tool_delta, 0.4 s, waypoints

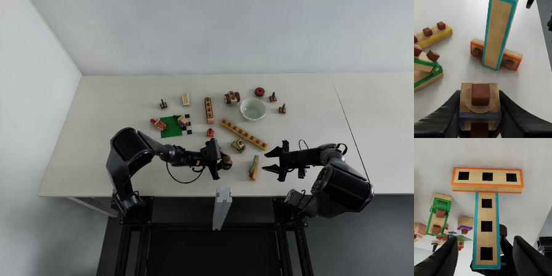R 239 817 338, -67 72 20, -26 2 -96, 51. L 78 853 358, 83 54 13, 16 -1 -99, 31. Camera 934, 0 88 48, 100 0 0

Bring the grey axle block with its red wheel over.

R500500500500500500501 L479535532484504511469
